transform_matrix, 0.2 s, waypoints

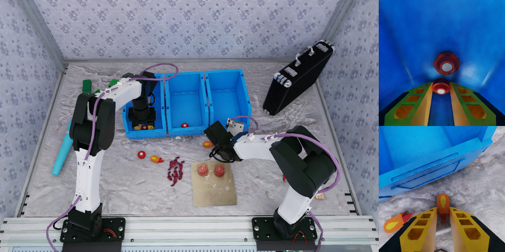R 301 -158 15, 53 -18 -83, -30 -95 1, 21. L 384 172 18, -9 2 -100, 7 -100 -3, 29. Camera -164 -2 934, 52 0 -86, -1 -100 0
right matrix: 0.791 -0.302 0.532 0.301 -0.245 -0.953 -0.176 -0.158 0.561 0.009 -0.828 0.015; gripper: 0.021
left matrix: 0.993 0.074 -0.089 0.384 0.076 -0.997 0.022 0.172 -0.087 -0.029 -0.996 0.018; gripper: 0.029

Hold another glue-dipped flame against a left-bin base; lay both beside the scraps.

right matrix: 0.789 -0.306 0.532 0.301 -0.248 -0.952 -0.180 -0.158 0.562 0.010 -0.827 0.018; gripper: 0.000
left matrix: 0.994 0.074 -0.080 0.385 0.076 -0.997 0.018 0.171 -0.078 -0.024 -0.997 0.022; gripper: 0.000
